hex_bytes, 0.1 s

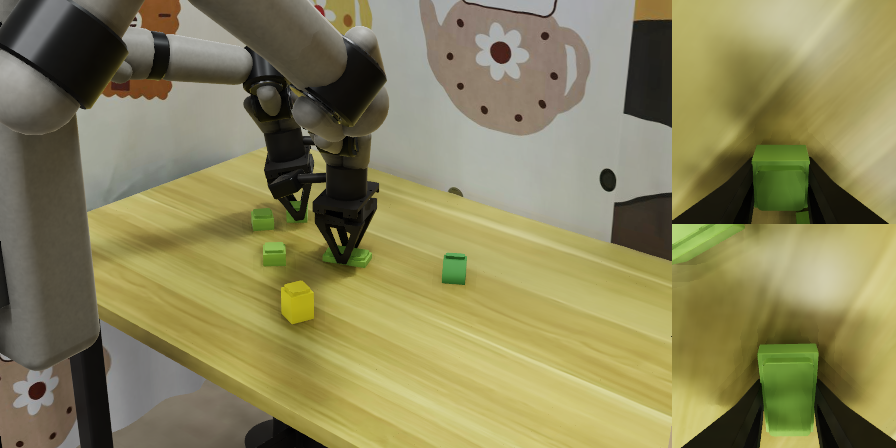R 14 671 1345, -1 100 0, 35 0 94, 31. L -57 668 1487, 17 98 0, -2 0 -100, 31. Camera 685, 0 42 91, 100 0 0

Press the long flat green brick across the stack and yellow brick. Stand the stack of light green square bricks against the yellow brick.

7FC7F17C5800800800FFF80B8157B57EE7FE826FFF
